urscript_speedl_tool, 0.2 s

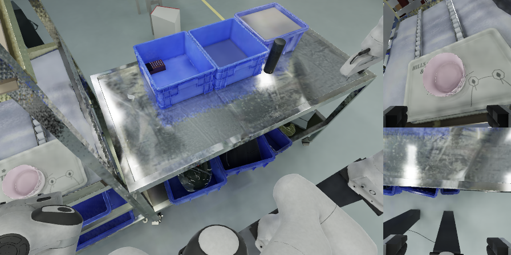R 625 565 611, -1 100 -3, 88 2 47, 78. L -510 649 154, -57 66 49, 82 41 39, 77. Camera 881, 0 84 54, 100 0 0

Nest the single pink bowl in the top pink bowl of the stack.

halt
